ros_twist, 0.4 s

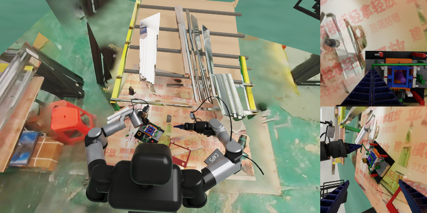R 397 -183 181, 20 83 -52, 16 -56 -82, 103. L 463 85 103, 31 -16 -94, -44 -90 1, 4. Camera 10 -49 1379, 42 1 -91, 5 -100 1

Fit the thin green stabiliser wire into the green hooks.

right_twist: {linear: {x: 0.000, y: 0.000, z: 0.000}, angular: {x: 0.00, y: 0.00, z: 0.00}}
right_gripper: {position: 0.103}
left_twist: {linear: {x: 0.005, y: -0.008, z: -0.065}, angular: {x: 0.01, y: 0.00, z: -0.02}}
left_gripper: {position: 0.000}
